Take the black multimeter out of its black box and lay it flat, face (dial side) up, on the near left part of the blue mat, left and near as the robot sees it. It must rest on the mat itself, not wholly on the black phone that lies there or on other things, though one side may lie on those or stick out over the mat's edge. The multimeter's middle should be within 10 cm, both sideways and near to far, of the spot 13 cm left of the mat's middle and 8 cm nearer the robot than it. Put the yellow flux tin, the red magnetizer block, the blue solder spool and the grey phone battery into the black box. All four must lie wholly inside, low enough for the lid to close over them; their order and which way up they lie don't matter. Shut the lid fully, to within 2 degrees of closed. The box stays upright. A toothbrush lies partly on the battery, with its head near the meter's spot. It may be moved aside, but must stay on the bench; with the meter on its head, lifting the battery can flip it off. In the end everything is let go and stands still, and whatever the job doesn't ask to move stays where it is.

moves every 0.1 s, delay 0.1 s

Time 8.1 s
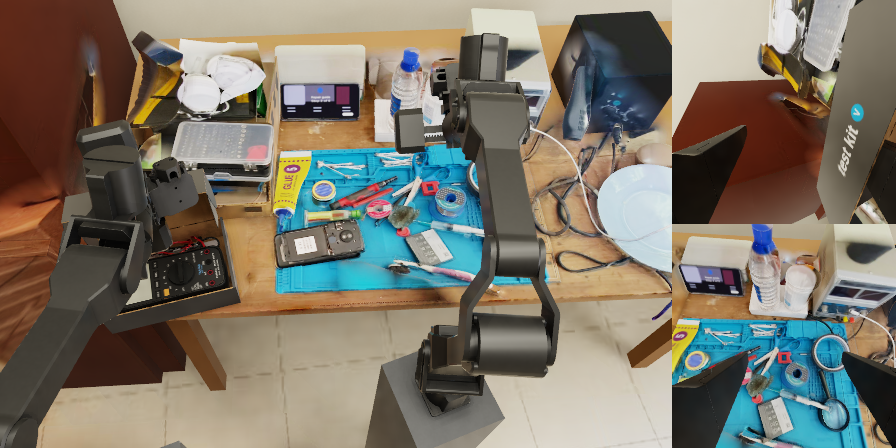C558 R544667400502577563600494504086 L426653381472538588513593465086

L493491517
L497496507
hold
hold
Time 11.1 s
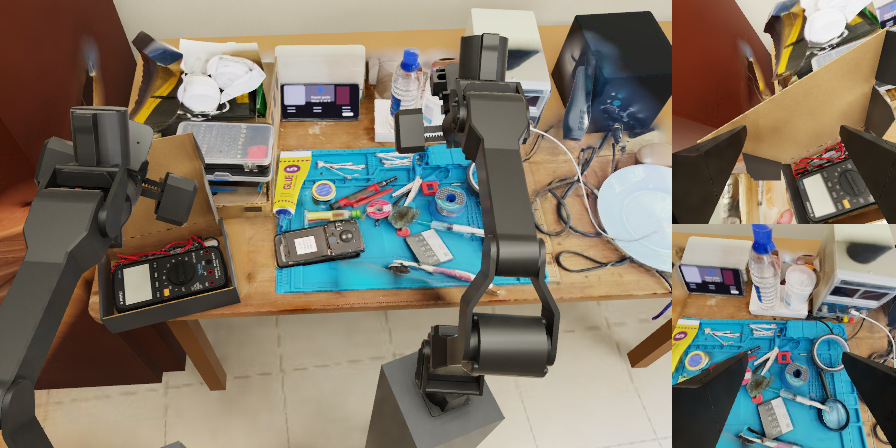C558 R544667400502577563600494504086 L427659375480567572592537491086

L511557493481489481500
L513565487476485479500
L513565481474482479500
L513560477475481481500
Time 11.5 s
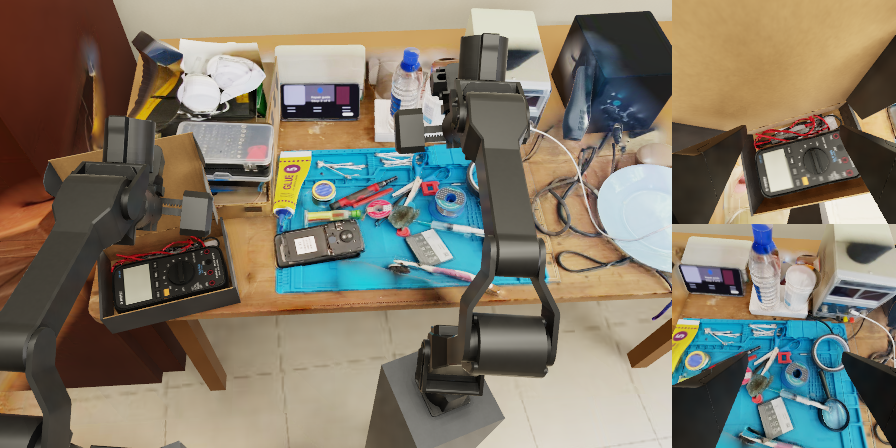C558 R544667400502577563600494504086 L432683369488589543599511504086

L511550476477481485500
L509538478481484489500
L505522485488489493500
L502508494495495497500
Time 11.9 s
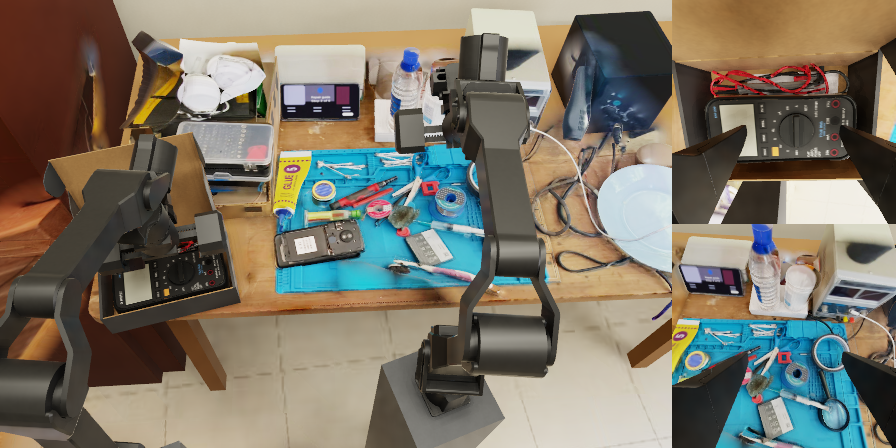C558 R544667400502577563600494504086 L435699361496599517597500525086

L501502498
hold
hold
hold
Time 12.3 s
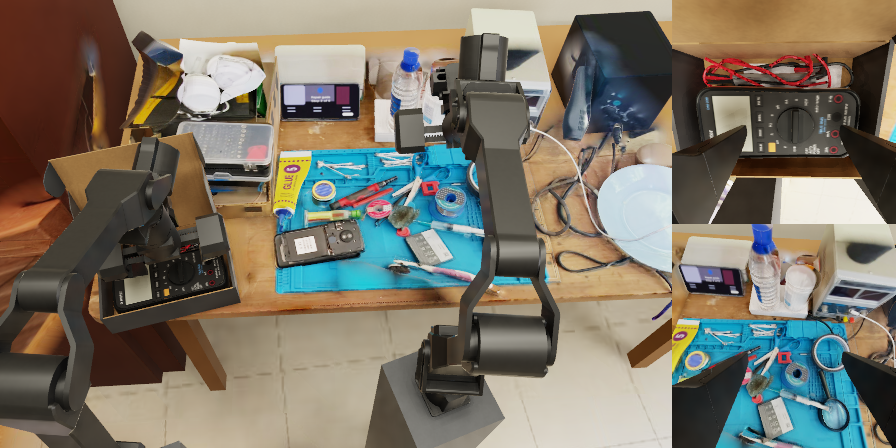C558 R544667400502577563600494504086 L435699360496599515597500526086

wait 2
L501505501500501500479
L502511500500501500479
L502512500500501500481
L502510500
L501507501500501500493
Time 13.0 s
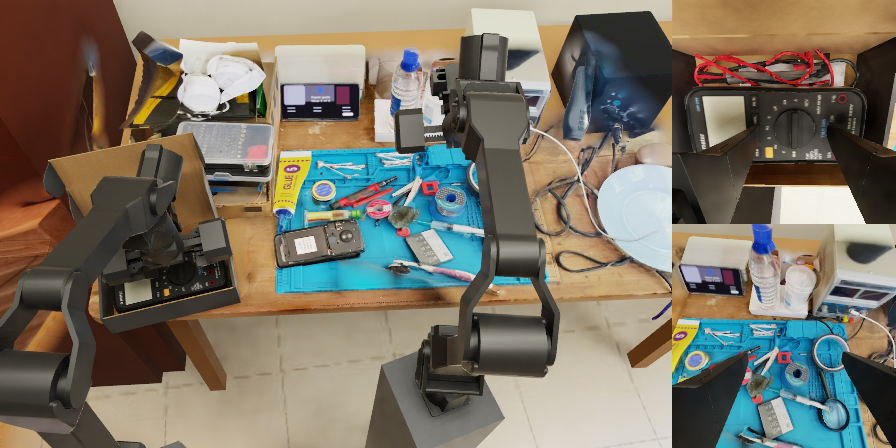C558 R544667400502577563600494504086 L436703360496599515597500525047

L501506501500501500507
L501504500500501500460
L500501500500500500460
L500501500500500500461
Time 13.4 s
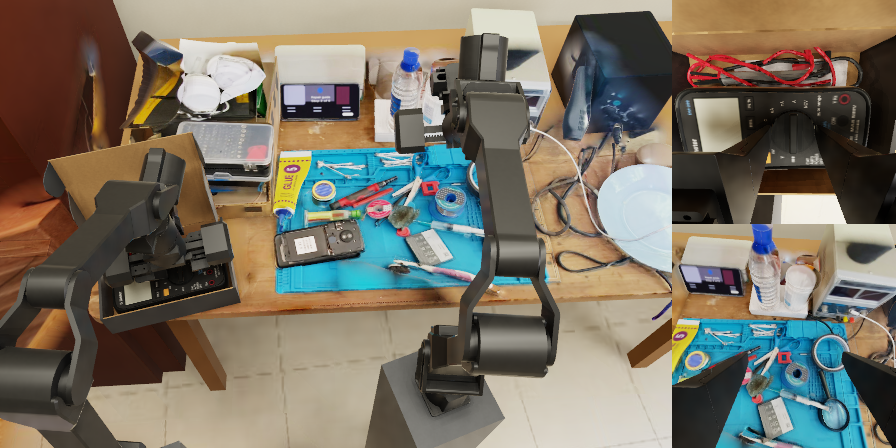C558 R544667400502577563600494504086 L436704360496599516597500524037

L500501500500500500464
L500501499500500500464
L501501499500500500464
L500498500
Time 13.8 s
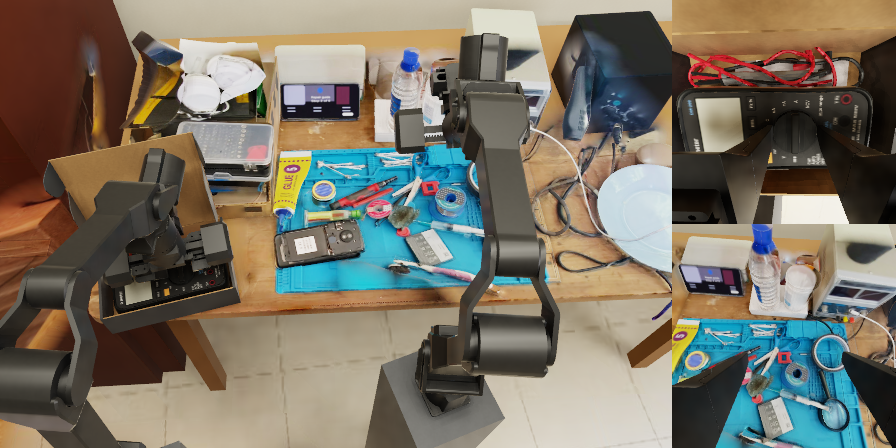C558 R544667400502577563600494504086 L436704360496599516597500524037

L500495500
L500491500
L500487500500500500490
L499484500
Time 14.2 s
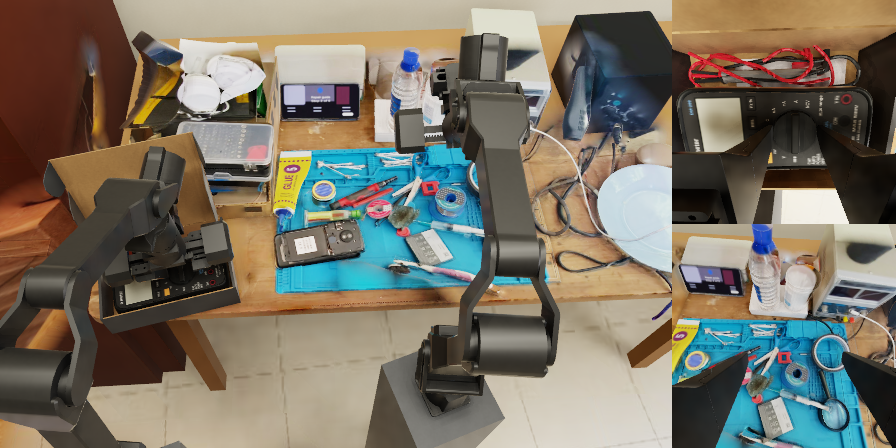C558 R544667400502577563600494504086 L436702360496599515597500524037

L499484500499500500490
L499484501
L500485501
L500485501
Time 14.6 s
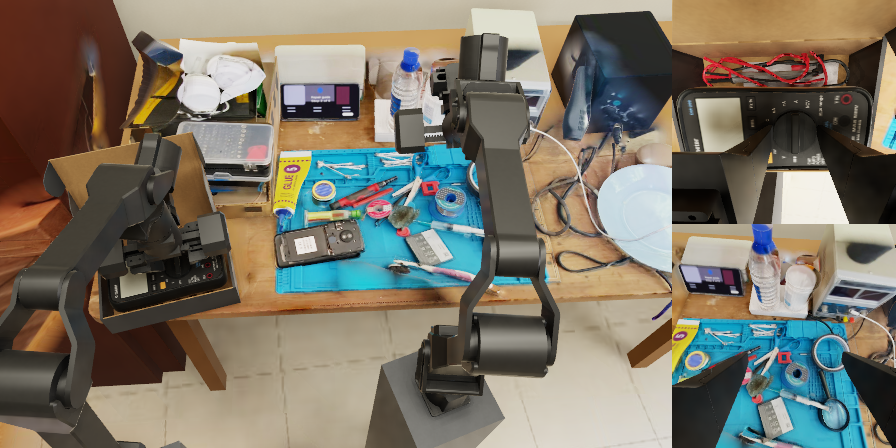C558 R544667400502577563600494504086 L436697360496599513597501524037

L499484501
L499485500500500499490
L500485499
L501487496
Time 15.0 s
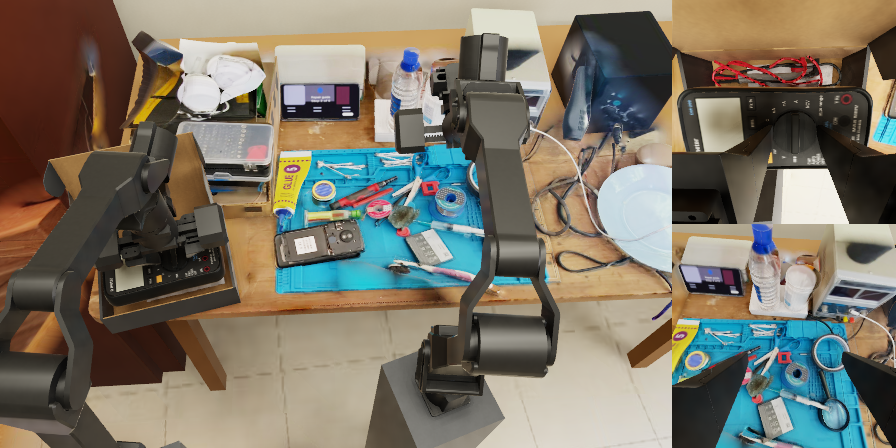C558 R544667400502577563600494504086 L436691360497599512597500524037

L502488493500500500490
L502490492
L502490491499500500490
L502490490
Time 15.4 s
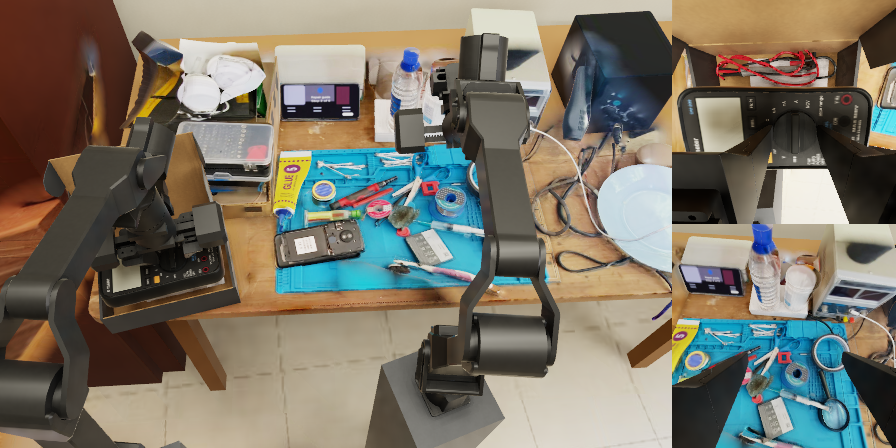C558 R544667400502577563600494504086 L437688357497599511597500524037

L503490490
L503490491
L503491490499499500490
L502491490
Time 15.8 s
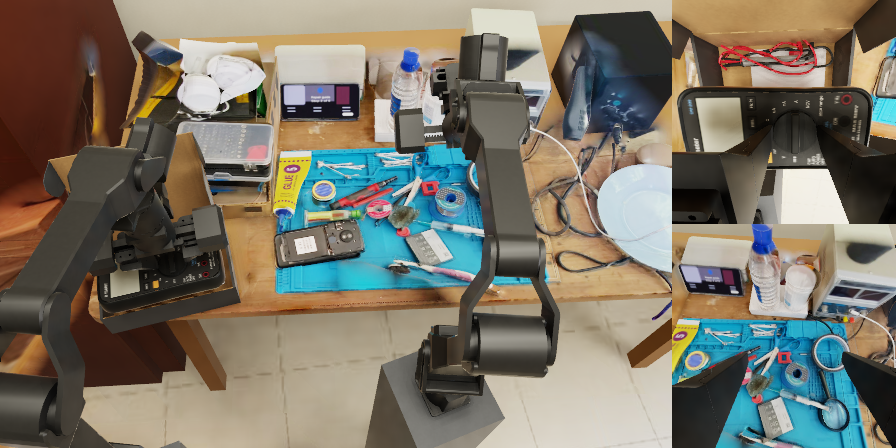C558 R544667400502577563600494504086 L438684353497599510597500524037

L502490490
L502490490500500500490
L503491490
L501494494
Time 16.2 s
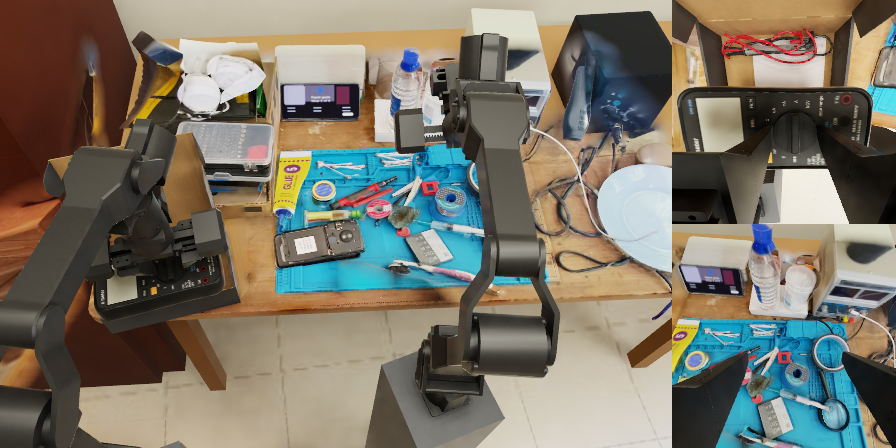C558 R544667400502577563600494504086 L439681348497600508597501524037

L501497499
L499499501
L499498501
L499498501
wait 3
L505499504
L520500514500501499490
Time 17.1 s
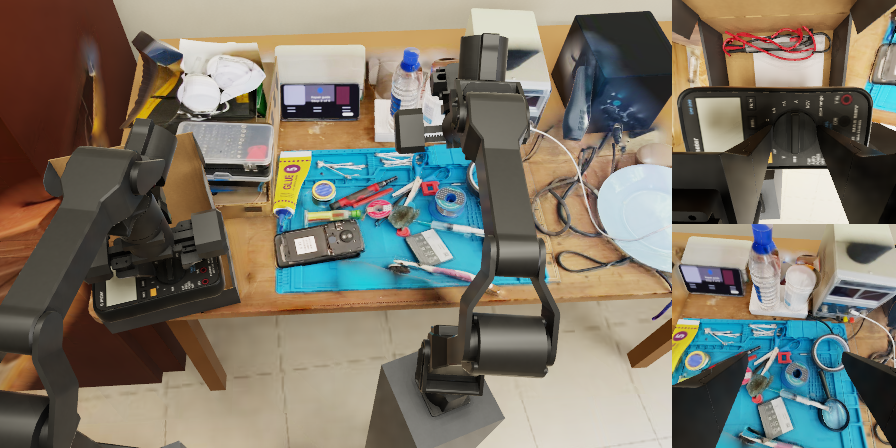C558 R544667400502577563600494504086 L440680349497600509597500524037

L541502526
L562506532500502499490
L580511531500503499490
L591516524500503499490
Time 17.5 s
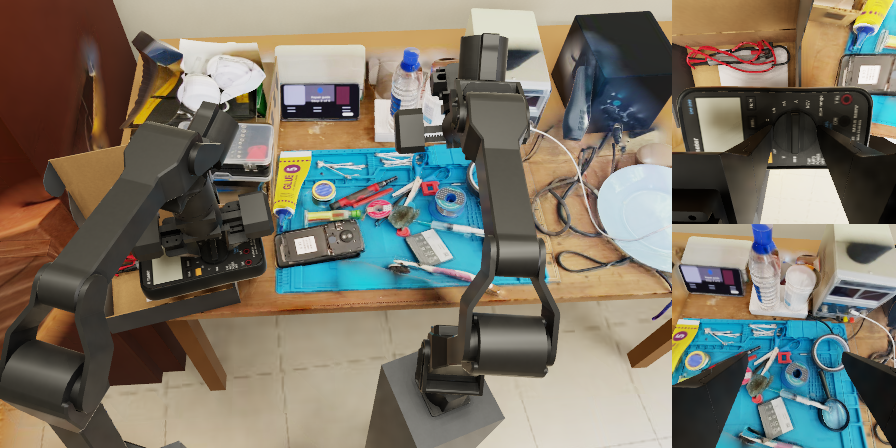C558 R544667400502577563600494504086 L463683359498600509598500521037

L595520513500503499490
L587522503
L571519496500502500490
L544513495
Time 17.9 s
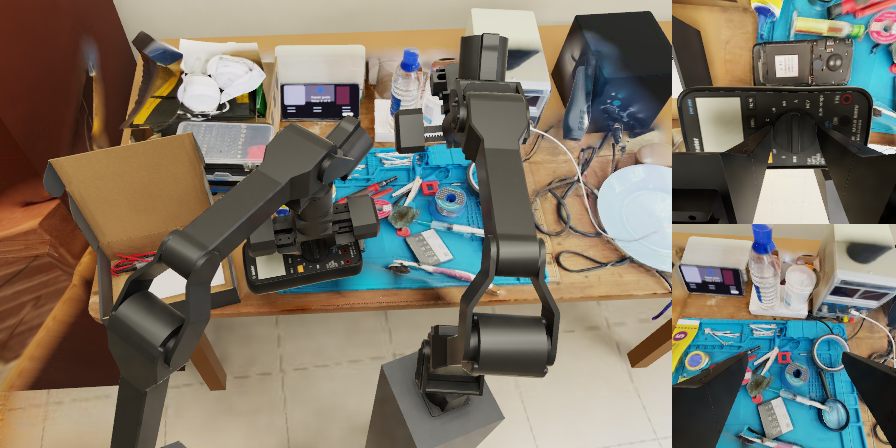C558 R544667400502577563600494504086 L497692360498600510598500518037

L517505497
L503500500
hold
hold
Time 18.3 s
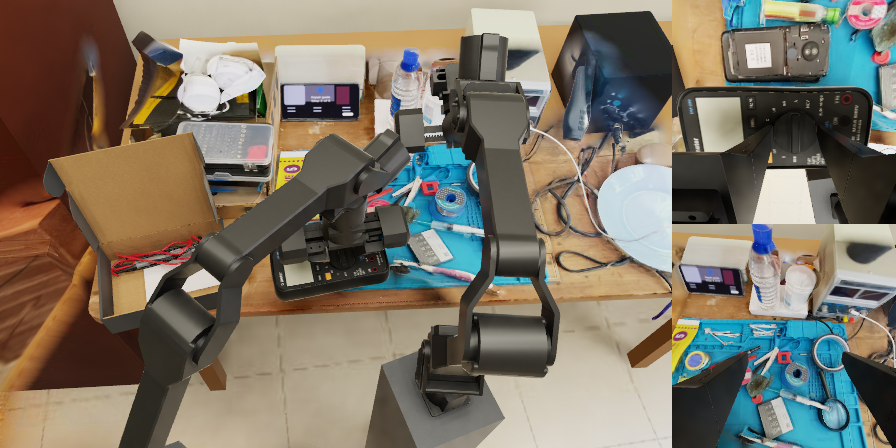C558 R544667400502577563600494504086 L501693360498599510598501517037

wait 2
L500506500
L500511500501500500490
L501513500502501500490
L502512500
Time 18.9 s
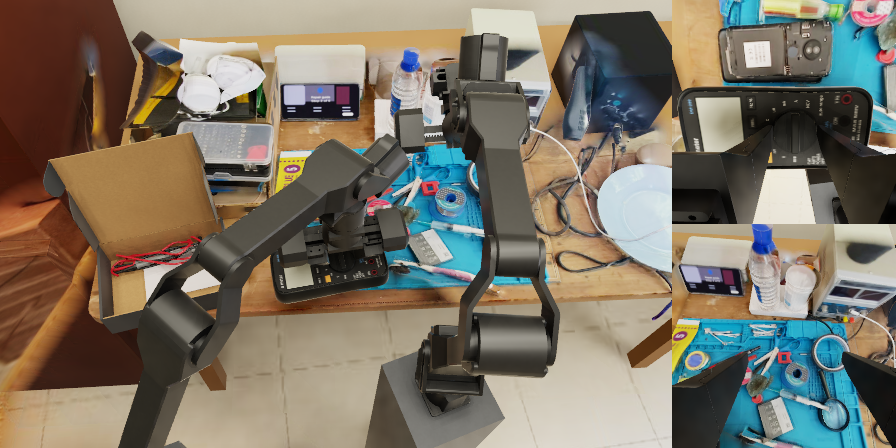C558 R544667400502577563600494504086 L501696360498599511599501517037

L501512500502501501490
L501513500
L501513500
L501512500501501500490
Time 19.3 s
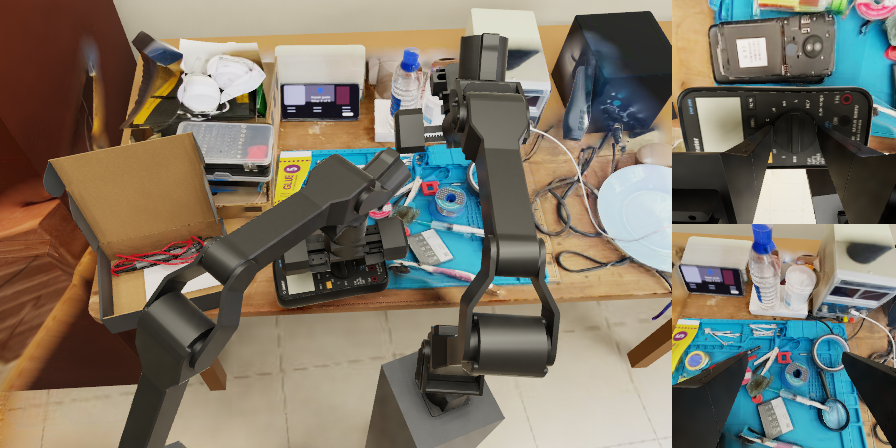C558 R544667400502577563600494504086 L502701360497599513599501516037

L500508499
L500505499501501501490
L501503500
L501505500502500500490
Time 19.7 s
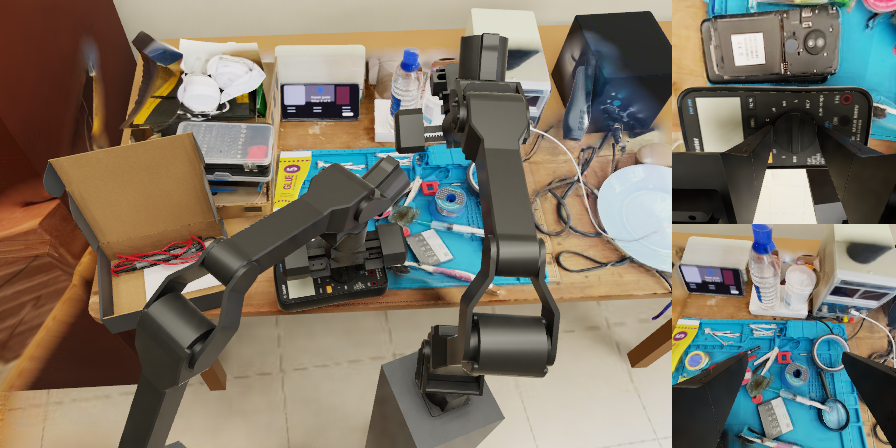C558 R544667400502577563600494504086 L502704359496599514599501515037

L500506500
L500504500501500500520
L500500500501500501520
L500500499500500501519
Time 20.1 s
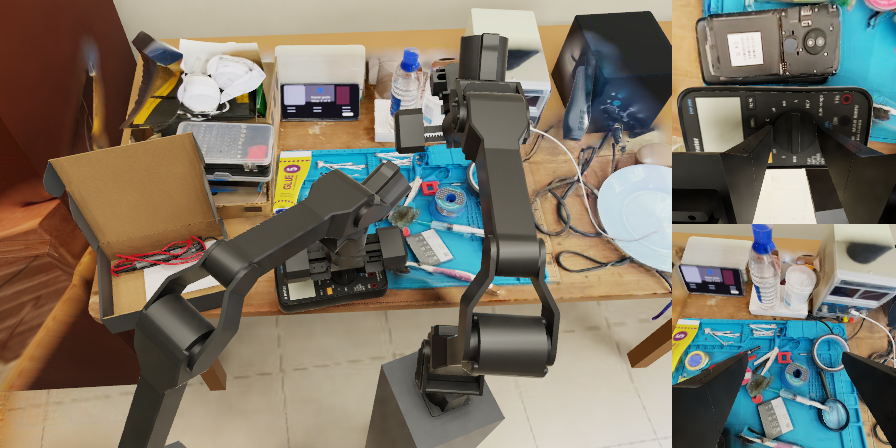C558 R544667400502577563600494504086 L502705360497599516599501515054

hold
hold
hold
hold
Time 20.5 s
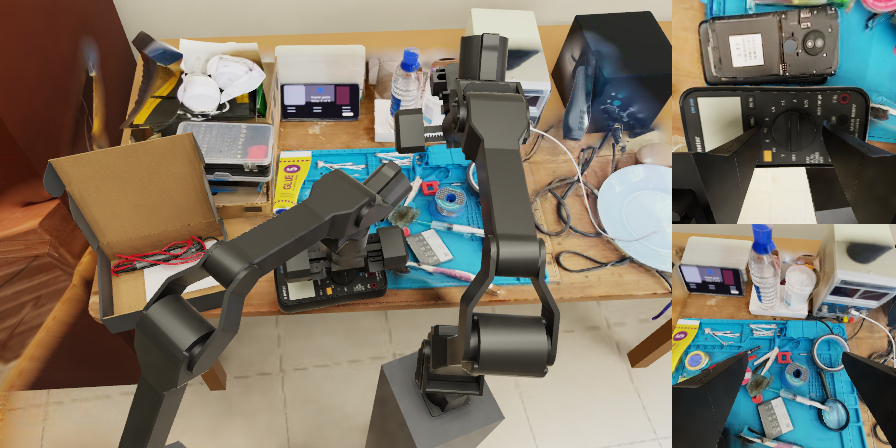C558 R544667400502577563600494504086 L502705359496599516599501515055

hold
L499495500
L500489500
L500486500
L500485500
L500485500
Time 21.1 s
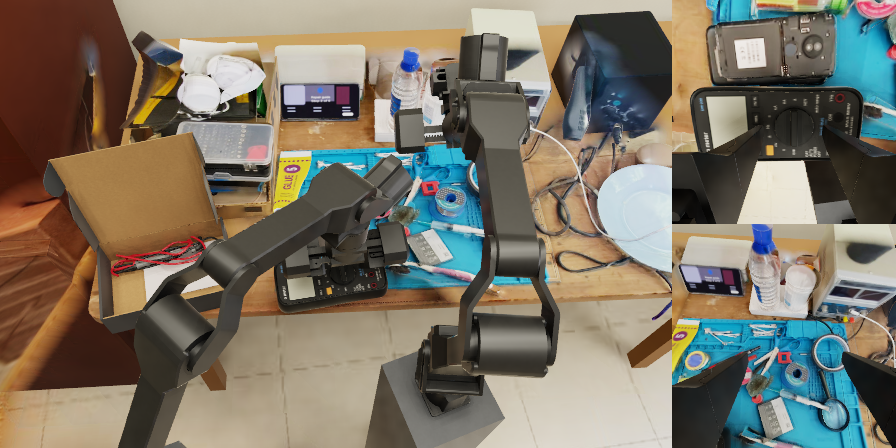C558 R544667400502577563600494504086 L502700360496599516599502515055

L500486500
L499491499
L500496500
hold
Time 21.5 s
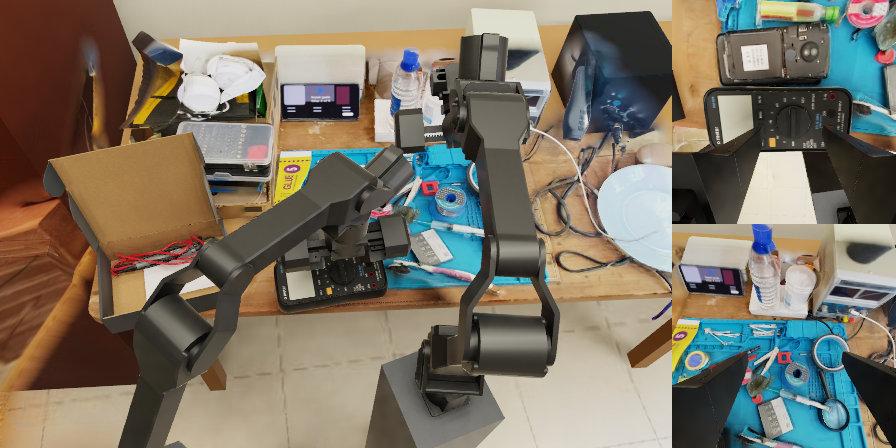C558 R544667400502577563600494504086 L502697360496599516599501515054

hold
hold
hold
L495496502501500499500
L481486507502499498500
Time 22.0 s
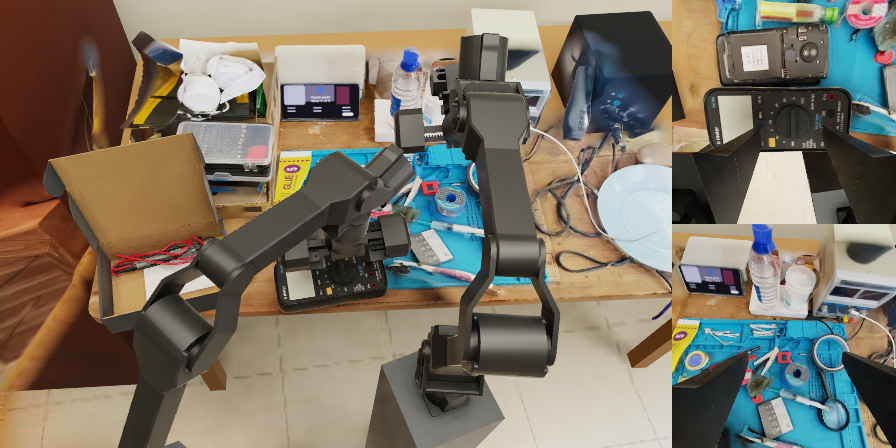C558 R544667400502577563600494504086 L501696360496599516599501516055

L461471514504498498500
L442457517506497497500
L426448513508496497500
L413443505510496498500
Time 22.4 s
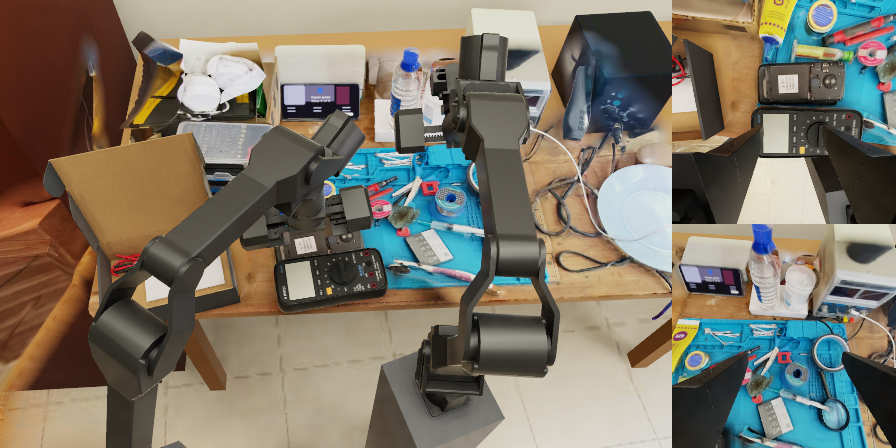C558 R544667400502577563600494504086 L481681367501597523598495520055

L406441493512495500500
L403442480513494502500
L408447466514494504500
L417453454513494506500
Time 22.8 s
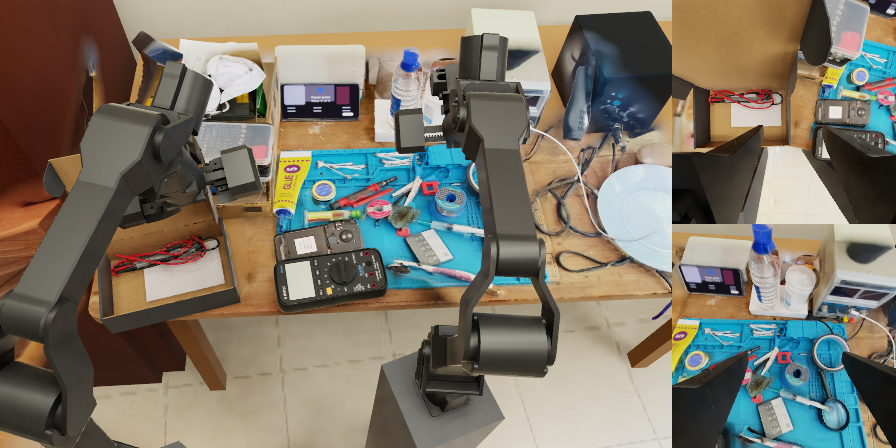C558 R544667400502577563600494504086 L443657362498591540596491526055

L428460447512494507500
L442468444511494509500
L457475446509494509500
L470482453507495509500
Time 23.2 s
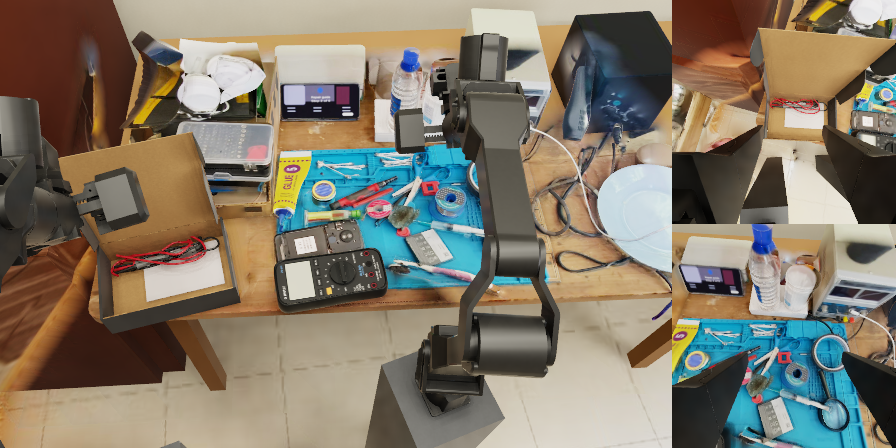C558 R544667400502577563600494504086 L418643341486583554595496532055

L481489464505496507500
L490494479503498505500
L497498491
L500500498
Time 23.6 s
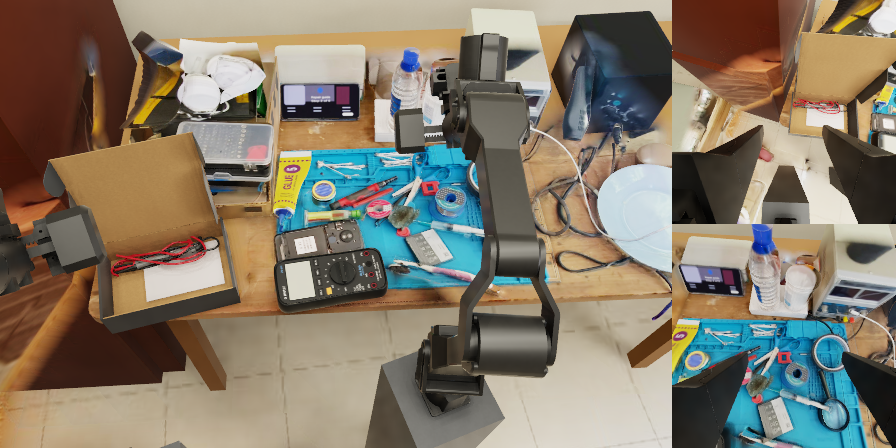C558 R544667400502577563600494504086 L412639332478579558593500536055

hold
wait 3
R499514496496498499500
R497549484485492497500
R495586466473484494500
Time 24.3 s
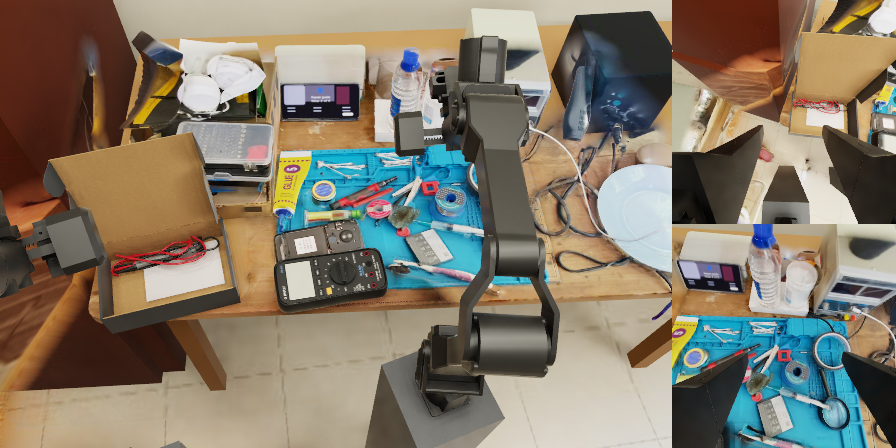C558 R544674398501582558599493509086 L412639332478579558594500535055

R493601447466479495500
R492587440468479497500
R494556454478486499500
R498522480491494500500
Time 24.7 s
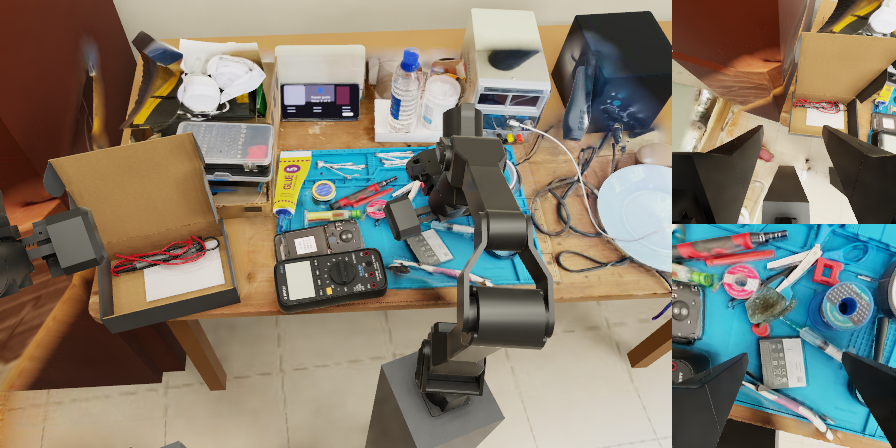C558 R540707377493598519593499537086 L412639332478579558594500535055

R500504496
hold
hold
hold
